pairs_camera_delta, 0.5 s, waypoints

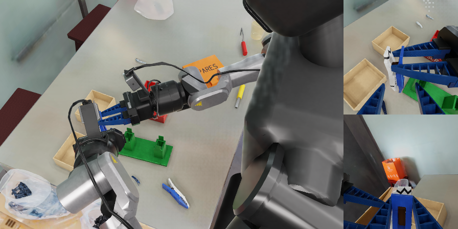R -196 14 922, -95 29 -11, -26 -52 81, 28. L -185 53 901, -15 -29 94, 96 -27 7, 44. Camera 937, 0 -57 -82

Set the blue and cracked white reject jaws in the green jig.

R: position x=+0 y=+0 z=+0 rotation rx=+0.0 ry=+0.0 rz=+0.0 grip=-28 | L: position x=-12 y=-11 z=+34 rotation rx=-0.3 ry=+7.0 rz=+2.8 grip=-1
